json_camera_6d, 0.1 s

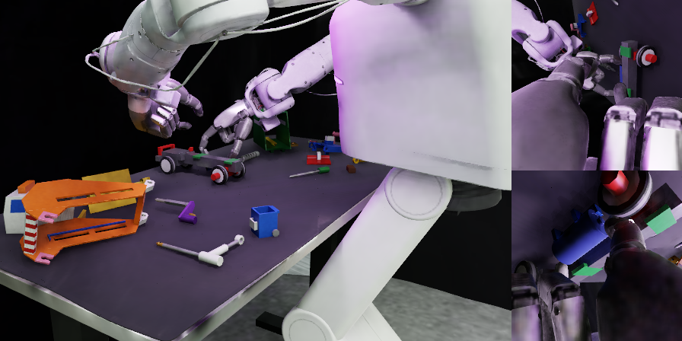R -93 -38 1253, -21 98 -3, 83 16 -54, 64, tips -47 -58 203, -44 -132 202, -18 -75 99, 1 -78 91, 19 -87 80. L -133 -107 1002, 75 35 56, -65 54 54, 31, tips -44 76 197, -42 115 198, -17 75 101, 3 76 93, 21 82 84. Camera 338, 0 -97 -26
{"right": {"position": [-0.093, -0.038, 1.253], "rotation": [0.518, 0.140, 0.844, 0.828, 0.165, -0.535], "gripper": 0.064, "thumb": [-0.047, -0.058, 0.203], "index": [-0.044, -0.132, 0.202], "middle": [-0.018, -0.075, 0.099], "ring": [0.001, -0.078, 0.091], "little": [0.019, -0.087, 0.080]}, "left": {"position": [-0.133, -0.107, 1.002], "rotation": [0.116, 0.767, -0.631, -0.648, 0.539, 0.537], "gripper": 0.031, "thumb": [-0.044, 0.076, 0.197], "index": [-0.042, 0.115, 0.198], "middle": [-0.017, 0.075, 0.101], "ring": [0.003, 0.076, 0.093], "little": [0.021, 0.082, 0.084]}}

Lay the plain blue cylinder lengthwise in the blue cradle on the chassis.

{"right": {"position": [-0.093, -0.046, 1.254], "rotation": [0.519, 0.141, 0.843, 0.826, 0.169, -0.537], "gripper": 0.066, "thumb": [-0.047, -0.058, 0.203], "index": [-0.044, -0.131, 0.201], "middle": [-0.018, -0.075, 0.099], "ring": [0.001, -0.078, 0.091], "little": [0.019, -0.087, 0.080]}, "left": {"position": [-0.146, -0.103, 0.996], "rotation": [0.110, 0.763, -0.637, -0.678, 0.527, 0.513], "gripper": 0.034, "thumb": [-0.044, 0.076, 0.197], "index": [-0.042, 0.115, 0.198], "middle": [-0.017, 0.075, 0.101], "ring": [0.003, 0.076, 0.093], "little": [0.021, 0.082, 0.084]}}
